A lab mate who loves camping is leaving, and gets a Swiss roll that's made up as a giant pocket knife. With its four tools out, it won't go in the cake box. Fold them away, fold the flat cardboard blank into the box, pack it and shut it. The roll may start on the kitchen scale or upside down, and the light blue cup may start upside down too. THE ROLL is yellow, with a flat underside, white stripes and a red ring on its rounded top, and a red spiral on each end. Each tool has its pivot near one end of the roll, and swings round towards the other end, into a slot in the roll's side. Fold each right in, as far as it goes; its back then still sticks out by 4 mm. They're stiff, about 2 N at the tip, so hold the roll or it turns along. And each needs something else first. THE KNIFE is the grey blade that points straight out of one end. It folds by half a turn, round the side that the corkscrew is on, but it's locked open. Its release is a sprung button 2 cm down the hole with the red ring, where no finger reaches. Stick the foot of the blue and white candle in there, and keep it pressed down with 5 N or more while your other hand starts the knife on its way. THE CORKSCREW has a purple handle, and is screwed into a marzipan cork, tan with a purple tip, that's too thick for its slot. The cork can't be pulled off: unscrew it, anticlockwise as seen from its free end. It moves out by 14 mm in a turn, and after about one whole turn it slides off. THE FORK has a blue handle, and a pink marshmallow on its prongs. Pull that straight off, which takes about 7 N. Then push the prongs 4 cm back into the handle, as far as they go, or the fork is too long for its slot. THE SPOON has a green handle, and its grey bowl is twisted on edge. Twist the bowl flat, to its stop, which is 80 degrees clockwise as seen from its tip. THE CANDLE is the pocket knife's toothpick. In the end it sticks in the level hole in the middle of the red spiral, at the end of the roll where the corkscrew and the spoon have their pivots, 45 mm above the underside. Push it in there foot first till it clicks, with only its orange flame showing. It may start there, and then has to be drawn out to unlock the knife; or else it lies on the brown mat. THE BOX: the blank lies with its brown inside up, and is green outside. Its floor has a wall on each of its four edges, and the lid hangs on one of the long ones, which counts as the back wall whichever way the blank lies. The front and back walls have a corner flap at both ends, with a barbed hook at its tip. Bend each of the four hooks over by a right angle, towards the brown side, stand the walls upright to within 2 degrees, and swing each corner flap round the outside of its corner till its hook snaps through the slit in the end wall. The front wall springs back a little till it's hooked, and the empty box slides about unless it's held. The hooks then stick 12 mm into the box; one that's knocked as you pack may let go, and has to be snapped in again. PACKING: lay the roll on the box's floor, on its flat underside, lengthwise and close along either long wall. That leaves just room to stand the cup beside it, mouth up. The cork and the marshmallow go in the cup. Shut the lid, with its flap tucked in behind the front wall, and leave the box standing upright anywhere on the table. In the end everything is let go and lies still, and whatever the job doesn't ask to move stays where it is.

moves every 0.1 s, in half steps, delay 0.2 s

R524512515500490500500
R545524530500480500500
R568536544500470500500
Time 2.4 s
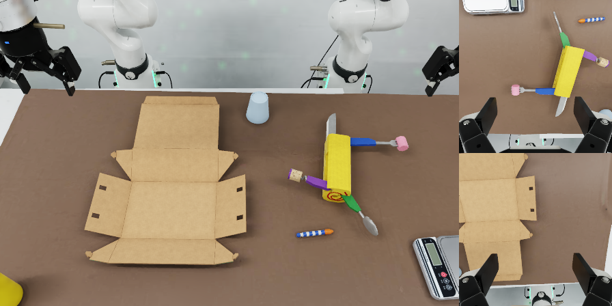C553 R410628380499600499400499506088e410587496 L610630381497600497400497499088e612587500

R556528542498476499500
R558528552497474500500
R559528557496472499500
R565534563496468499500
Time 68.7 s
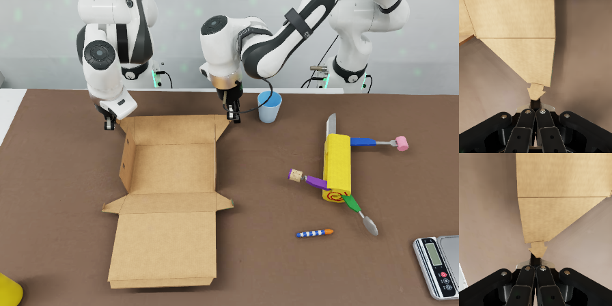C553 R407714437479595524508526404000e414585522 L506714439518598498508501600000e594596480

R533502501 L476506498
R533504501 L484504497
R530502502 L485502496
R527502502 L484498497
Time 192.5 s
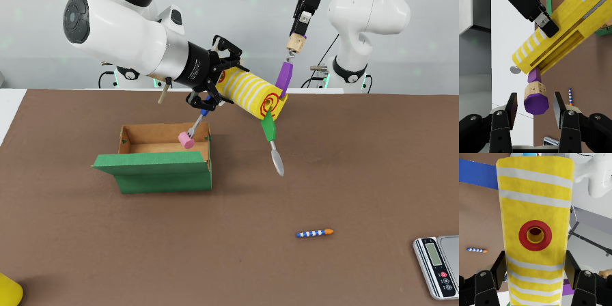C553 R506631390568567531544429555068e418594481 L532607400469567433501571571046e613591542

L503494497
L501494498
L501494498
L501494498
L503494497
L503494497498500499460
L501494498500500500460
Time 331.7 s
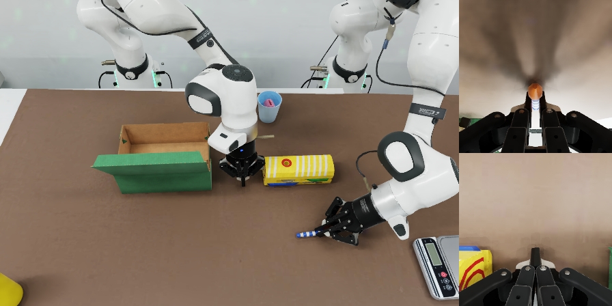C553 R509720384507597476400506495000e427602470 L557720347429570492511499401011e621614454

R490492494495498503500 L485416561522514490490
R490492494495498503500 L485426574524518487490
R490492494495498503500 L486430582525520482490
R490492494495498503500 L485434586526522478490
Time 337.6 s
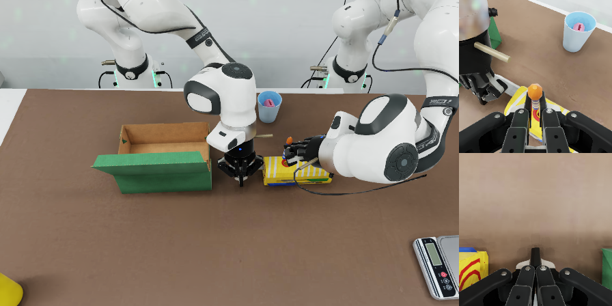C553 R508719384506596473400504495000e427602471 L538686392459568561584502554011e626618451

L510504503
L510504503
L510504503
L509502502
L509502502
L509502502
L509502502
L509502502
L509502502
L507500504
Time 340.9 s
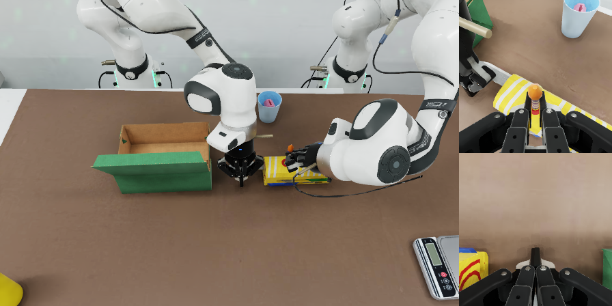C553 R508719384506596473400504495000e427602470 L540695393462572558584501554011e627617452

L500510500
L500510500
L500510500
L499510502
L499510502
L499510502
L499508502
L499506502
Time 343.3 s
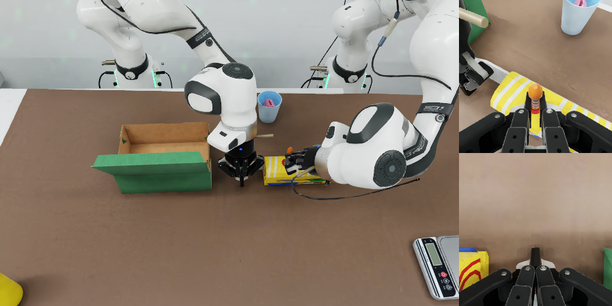C553 R509719384506596473400504494000e427602471 L540698393463572559585500553011e627618451

R486496551 L511542496498500493490
R482492553 L511542496498500493490
R479488556 L511542496498500493490
R480486561 L511542496498500493490
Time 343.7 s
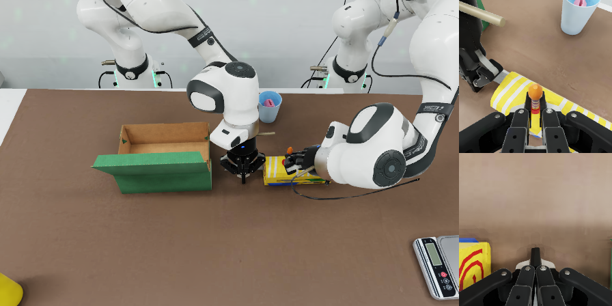C553 R510721388505597474400504494000e428601471 L540698393463572559585500553011e627618451

R479488571 L509542495497500495490
R485490586 L509542495497500495490
R490492596 L509542495497500495490
R498492602 L509542495497500495490
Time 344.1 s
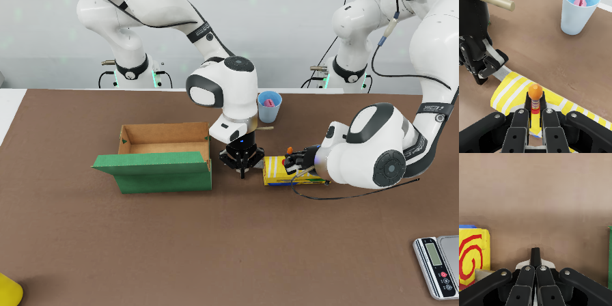C553 R509720392505596474400504494000e428599475 L540698393463572559585500553011e627618451

R503492605 L509542495497500495490
R513492600 L509542495497500495490
R520492595 L509542495497500495490
R529494587 L509542495
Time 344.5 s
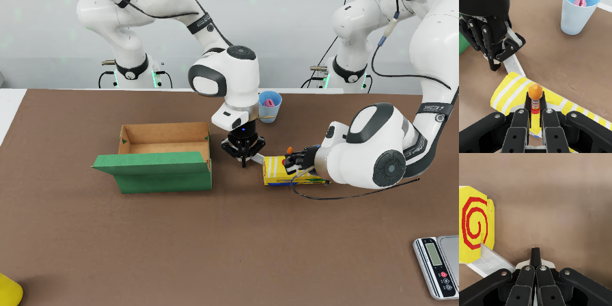C553 R511720402505596473400504494000e428596480 L540698393463572559585500553011e627618451

R534496581 L509542495
R540496573 L509542495
R544496566 L509542495
R552494557 L509542495
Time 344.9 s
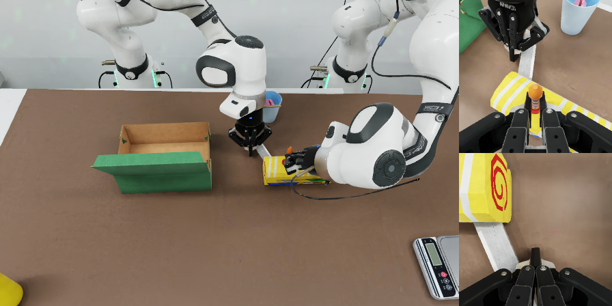C553 R516720411506596474400504495000e430595483 L540698393463572559585500553011e627618451

R558494546 L509542495
R568494531 L509542495
R576496522 L509542495
R583500510 L509542495
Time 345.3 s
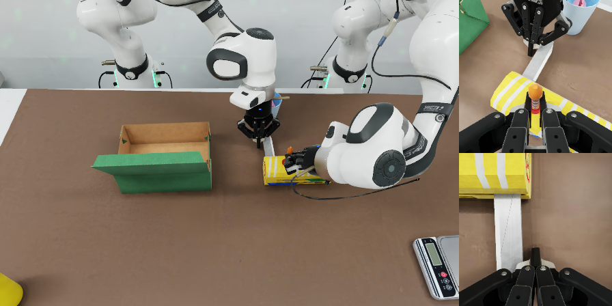C553 R523719419505596473400503495000e432595484 L540698393463572559585500553011e627618451

R588504501 L509542495
R590506489 L509542495
R589506481 L509542495
R585504470 L509542495
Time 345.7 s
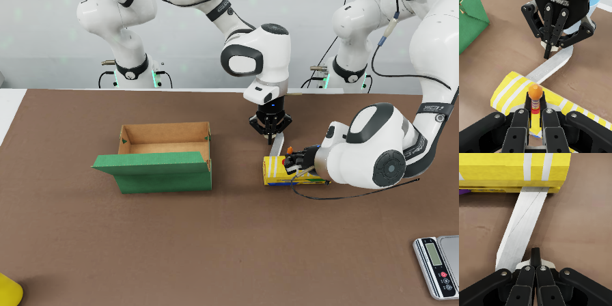C553 R532718421504596472400502495000e436598482 L540698393463572559585500553011e627618451

R582504462 L509542495
R572502451 L509542495
R566500443 L509542495
R557498438 L509542495
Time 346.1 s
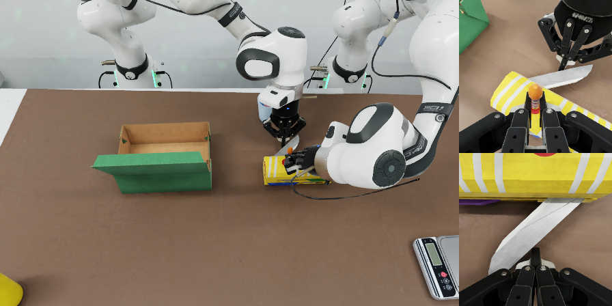C553 R542719417504596473400503495000e441603476 L540698393463572559585500553011e627618451

R547496441 L509542495
R536496451 L509542495
R529496456 L509542495
R523494460 L509542495
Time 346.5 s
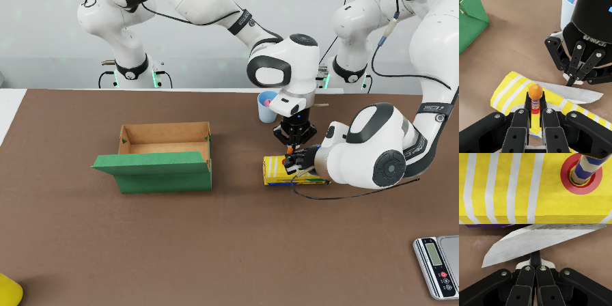C553 R548719411504596473400504497000e445609472 L540698393463572559585500553011e627618451

R520494464 L509542495
R516494469 L509542495
R513494472498494499500 L509542495
R509496471497494497500 L509542495
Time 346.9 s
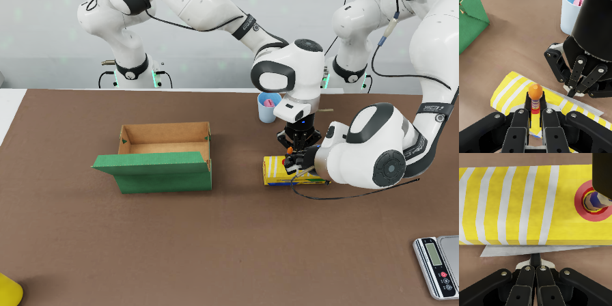C553 R550719406504596474400504497000e447612470 L540698393463572559585500553011e627618451

R508494475497494497500 L509542495
R506496474496494499500 L509542495
R504496470496494499500 L509542495
R504496470496494499500 L509542495
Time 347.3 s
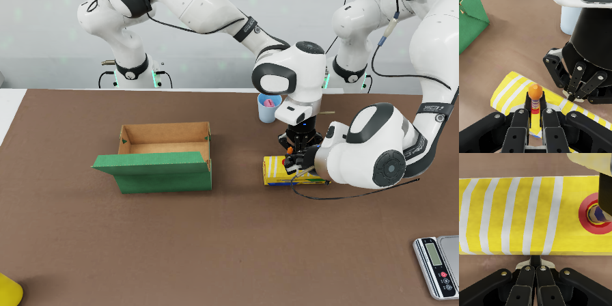C553 R551719405505596473400504497000e448613469 L540698393463572559585500553011e627618451

R504494470497496497500 L509542495
R505494473497496497500 L509542495
R505492473497496497500 L509542495
R505492473497496497500 L509542495
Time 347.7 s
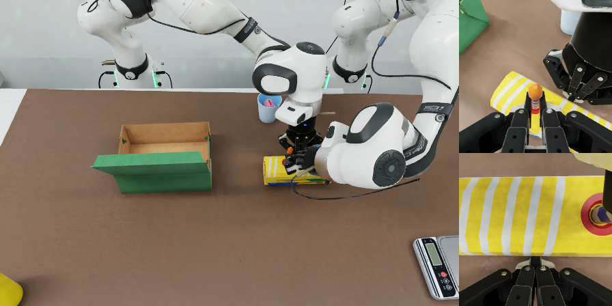C553 R551720404504596473400504497000e448613469 L540698393463572559585500553011e627618451

R505492473497496497500 L509542495
R505492473497496497500 L509542495
R505492473497496497500 L509542495
R505492473497496497500 L509542495
R505490491 L508528496500500497490
R505490509500496497500 L504512498
R506472524 L503498500502500501490
R508456538501498498500 L500484500
R505424538 L500468500
R499400536 L500452500
R493384533 L500440500
R489378532 L500432500
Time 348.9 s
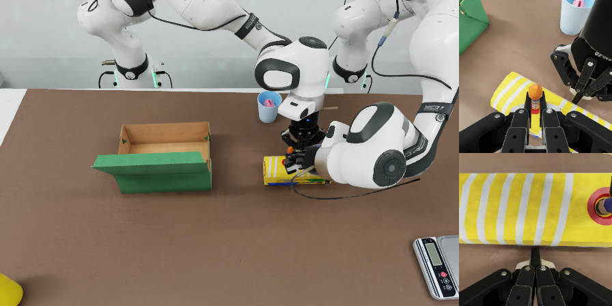C553 R553716406505596472400504495000e448612470 L540697393464572559585500552011e627618451

R488412529507498498500 L500416500
R488446524507496498500 L500398500
R488478521508496499500 L499410502518464473490
R489498519508496499500 L496428502534432447490
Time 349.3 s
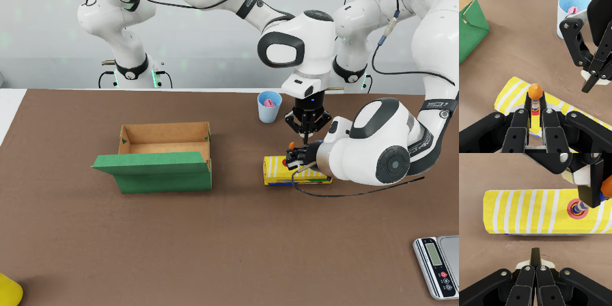C553 R554700408505595470400504497000e446607475 L541691393464571560586500550011e626618451

R489502519510496498500 L492448504546406426490
R490502521510496498500 L489464504551396418490
R490502521510496498500 L489468504554392414490
R490502521510496498500 L489466504553390412490
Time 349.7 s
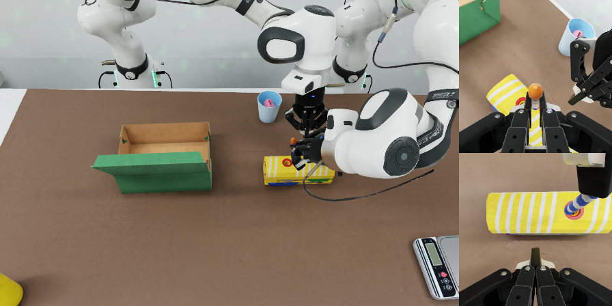C553 R553699408504595469400504497000e445606476 L542685393465571561564471571011e624615453

R461496522512486502514 L492464504547400422490
R431490523513476503510 L492464504542412431490
R404480521510470506510 L492464504537420440490
R412476518507476504500 L492464504528442458490
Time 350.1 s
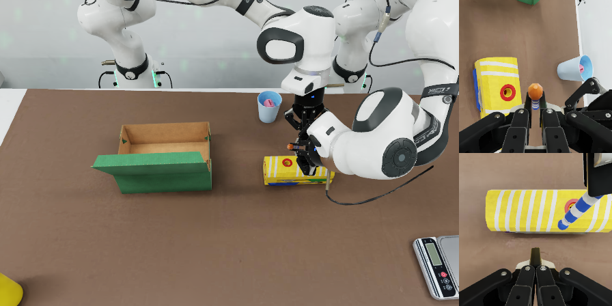C553 R552699409504596471400503494006e444605476 L541686393465571561502436577011e619613454

R405472522505474504509 L489466504528442458490
R405474530505470504510 L489466504529438456490
R395476532505466504510 L489466504532432449490
R412480528503474503500 L489466504525446461490
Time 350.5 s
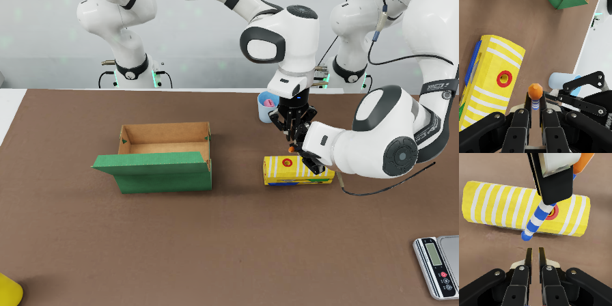C553 R541697408505597476402500482015e437600479 L542685393465572561463430561011e617612456

R406480525502474504510 L488466505526444459490
R404478527502472504510 L488464505529438456490
R397478526503468505510 L488466505534430450490
R414480522502476504500 L488466505527444462490
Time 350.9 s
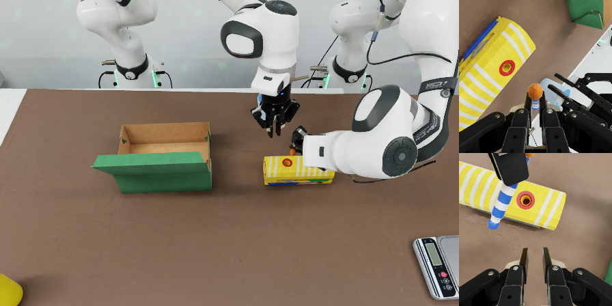C553 R529694410505598479405498468025e431594486 L542685392466572561433436538011e615611456

R408480519500476506511 L488466505526444459490
R407480524502472504511 L488466505529440456490
R398480524502468504510 L488466505533432452490
R412482518500476503500 L488466505527444462490
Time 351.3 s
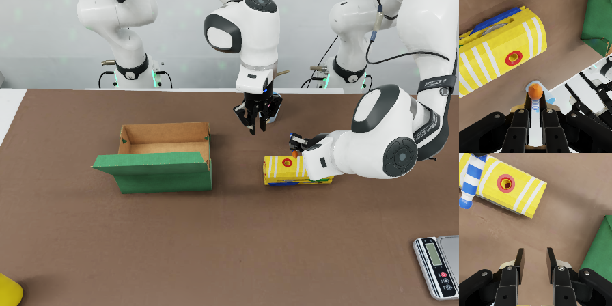C553 R518692411504598482411496455035e427590494 L542685392466572561413452508011e613610457

R406478515499476504510 L488466505525444461490
R404478518499474504510 L488466505529438456490
R394478521500470506510 L488466505534432450490
R411482519500476506500 L486466507527444462490
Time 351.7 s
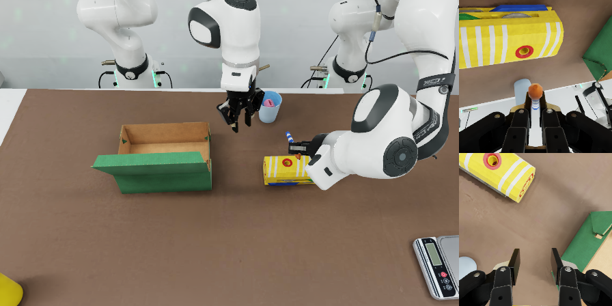C553 R507690412504599485418494443045e424587502 L542685392466572561406474478011e612610457

R422482515500470506508 L486466507533432452490e479484519
R437482513503462505508 L486468507540416437490
R485492503506460505514 L518466507530420452490
R526498493507462504507 L543462508515436473490
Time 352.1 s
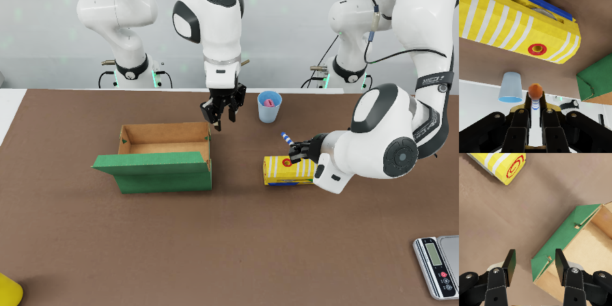C553 R495687412503599485428492431055e422586509 L542685392466572561415503448011e610609458

R567504486509464502506 L572462511501448493490
R568506484507470501500 L565466513496458499490
R580512473509470502505 L568472518493460502490
R585516467507468504505 L569478521491460505490
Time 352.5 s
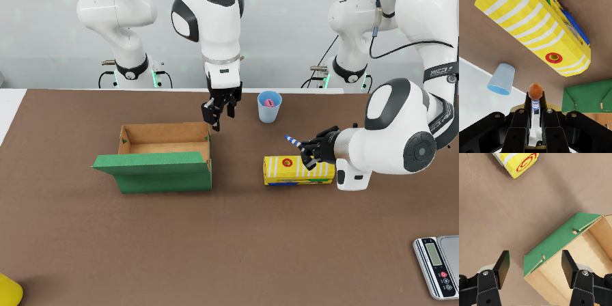C553 R497686411503599488442491419065e422586508 L549684391461573557434521428011e610605462

R595516462507466504505 L573482522489458507490
R580514468507472504500 L556484521489466507490
R582514467509470502506 L559492520488466508490
R585514464507468504506 L558500518488464508490
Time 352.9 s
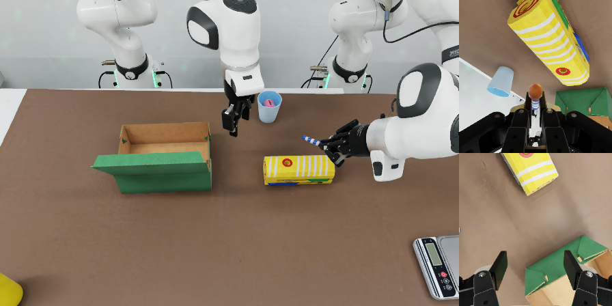C553 R508687408503599490454493412070e425589497 L561682392453574548447519418011e614598472

R595512462507464504506 L565508516487462510490
R578508469506472502500 L551504514489468509490
R584510469506472502505 L552512515489466509490
R586510466506468502505 L552518513488464511490
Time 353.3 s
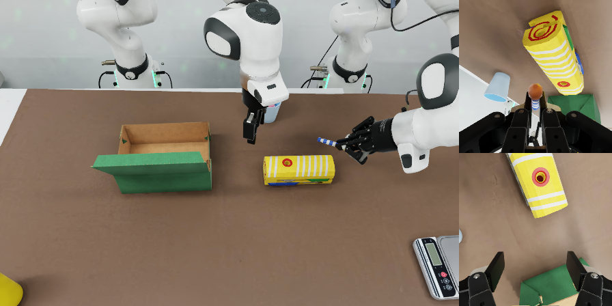C553 R519689404502600493467494406076e429594485 L572684393446575538458515410011e615594480

R595510462506464502505 L558528509488460511490
R581508469506472502500 L545520512489466509490
R584512466506472502506 L548524511489466509490
R586514463506470502505 L550528508487464510490
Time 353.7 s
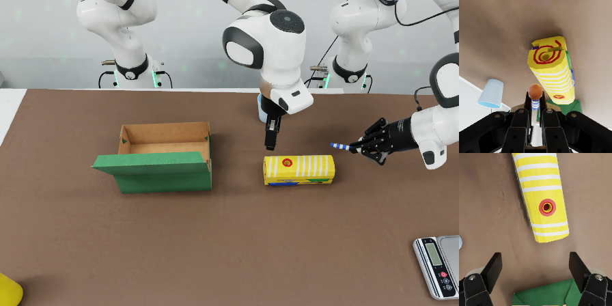C553 R530690401501600496480496402081e435601475 L582690394439575527470511405011e616592485

R594512459506466502505 L557536506485460511490
R579510465504474501500 L546526507489466509490
R563526469504480501500 L543534508489468509490
R546540473503484500500 L539540504488466508490
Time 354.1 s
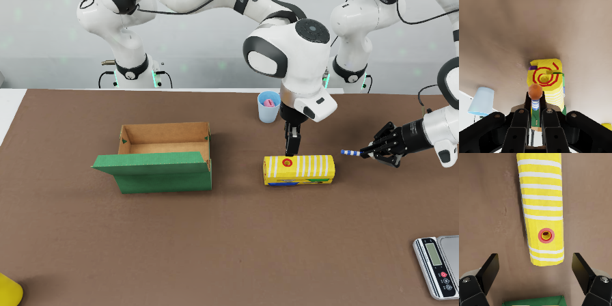C553 R541692397500600499494499400087e442611467 L591696394434573516483506402011e618591488

R532544477502486501500 L536544501488466508490
R523544482500490500500 L512546502491474508490
R516540487500492500500 L489538501493480505490
R511534491 L473532495495486503490
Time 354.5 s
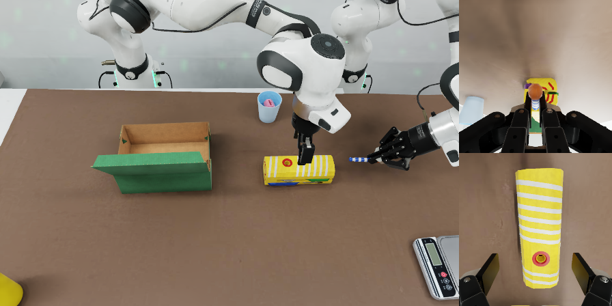C553 R547698395500600501500501400086e449620463 L598705395430572505495503400011e619591489

R509526489 L468526489495488503490
R509516489496496499500 L463516488497490503490
R509508489496496499500 L465508486497492503490
R509502492496496499500 L468500486497492503490
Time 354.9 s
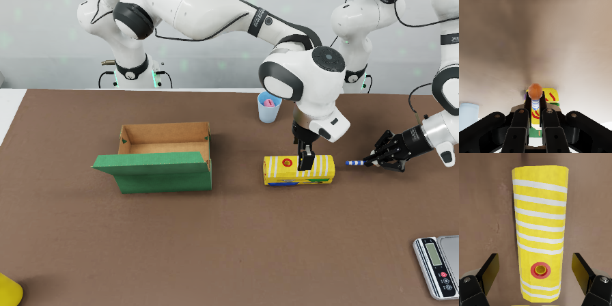C553 R547703395499600502501502400086e450623462 L596710397430571502499502400011e619591488

R509498492496496499500 L468496486496490502490
R509498492496496499500 L470494486496490502490
R508498491496496499500 L469496487497490503490
R508498491497496497500 L472494490497490503490
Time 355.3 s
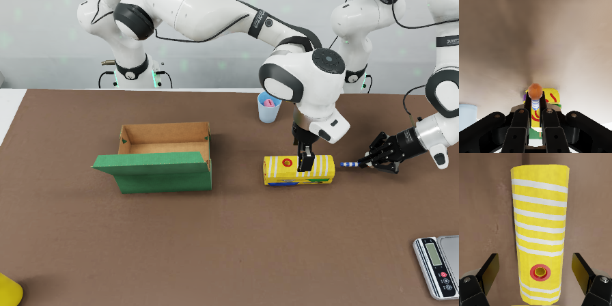C553 R547704395499600502501502400086e450623461 L593711396430571502498501400011e619591487

R508498491497496497500 L478494489497488503490
R508498491497496497500 L483494489497488503490
R508498491497496497500 L488494490499488502490
R508498491497496497500 L489494491499490502490
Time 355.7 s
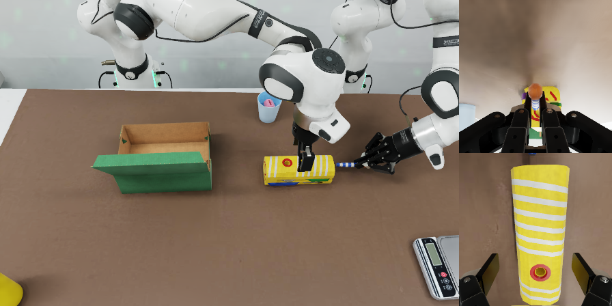C553 R547704395499600502501502400086e450623461 L590711396429571502498501400011e618591487

R506498492 L489494491499490502490
R505500494 L489494491499490502490
R504500495 L489494491499490502490
L489494491499490502490
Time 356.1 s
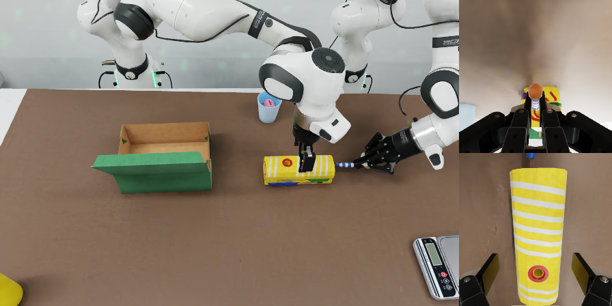C553 R548704394500600501503501400086e450623461 L590712396429571502498501400011e618591487

L491494492499490502490
L493494496499492502490
L497494500
L499492502
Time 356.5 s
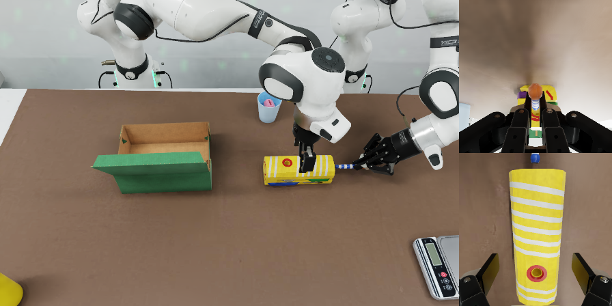C553 R548703394500600501503501400086e450623461 L589712395429570500501500400011e618591487

L499492502
L500492500
L500492503
L500492503
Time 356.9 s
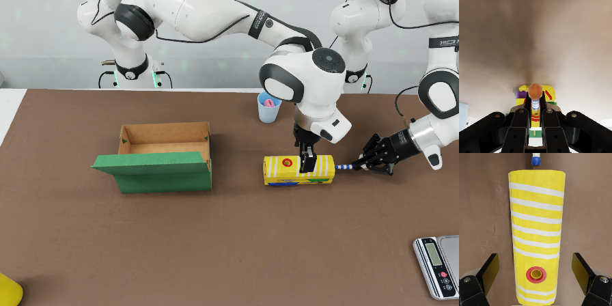C553 R548704393500600501503501400086e450623461 L589712395428570499502500400011e618591487

L500492503
L500492503
L500492503
L500492503
L500494503
L500496503
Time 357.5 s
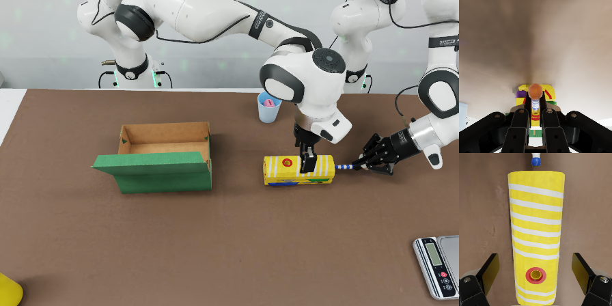C553 R549704393500600501503501400086e451624461 L589711395428570498502500400011e618591488

hold
hold
hold
hold
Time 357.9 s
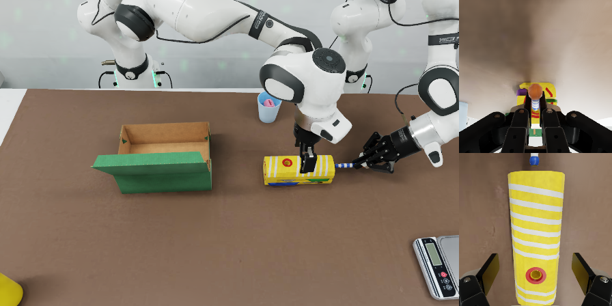C553 R549704393500600501503501400086e451624461 L589710395429570498503499400011e617590489

hold
R499514502 L500504497
R499528502 L500504497
R499528502 L500504497
R500534503 L500504497
R503534503 L500504497
R503532503 L500504497
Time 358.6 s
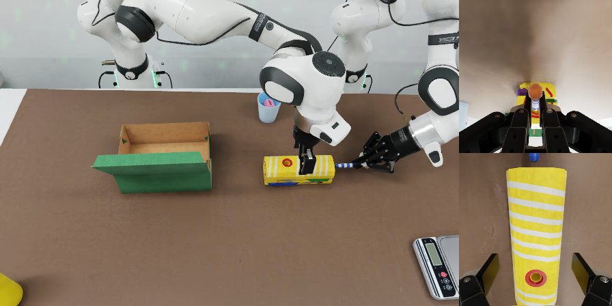C553 R548706393499600501503501400086e451625461 L589710395429570498503500400011e617590489

R500526503 L500504497
R500522503 L500504497
R500522503 L500504497
R500522503 L500504497
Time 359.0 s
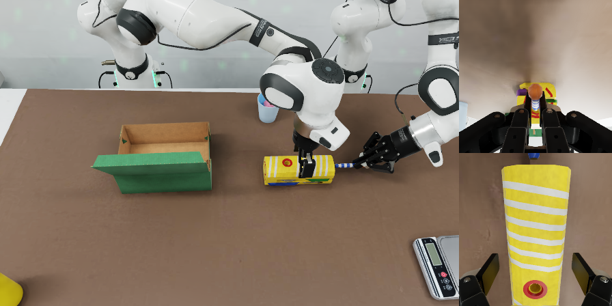C553 R549710393499600502503502400086e451626460 L589710395429570498503500400011e617590489

R499524504 L500504497
R499524504 L500504497
R499518504
R499512504
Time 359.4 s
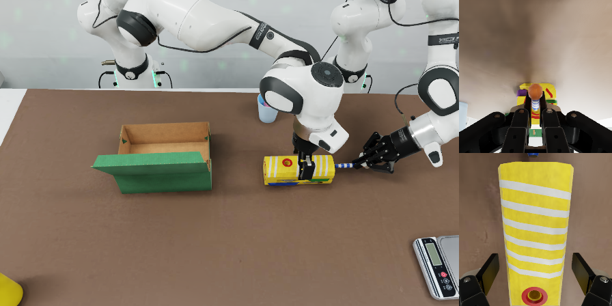C553 R549712393499600502504502400086e452627460 L589711395429570498503500400011e617590489

R499508504 L500498497
R499506504 L500496497
R497504503497502500460 L501496496
R497502503497502500460 L500498497
